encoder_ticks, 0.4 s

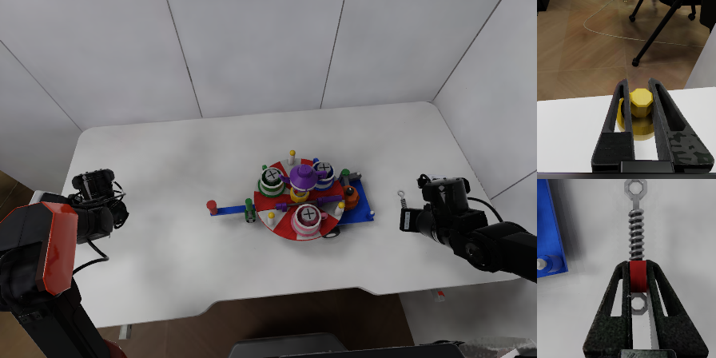R joints 10 89 -37 2 -9 17, 307 -304 74, 57 -9 -81, -15 -99 1, 9. L joints 12 123 -56 -21 68 -46, 362 553 74, 7 96 -27, 100 -7 -1, 13. Camera 73 61 688, 51 -5 -86, -9 -100 0
2165,3059,1625,2072,1941,2239,9,2182,3449,1416,1806,2820,1529,13

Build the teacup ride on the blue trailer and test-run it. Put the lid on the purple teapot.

2245,3201,1341,2249,1967,2229,0,1992,3303,1451,1939,2841,1497,0
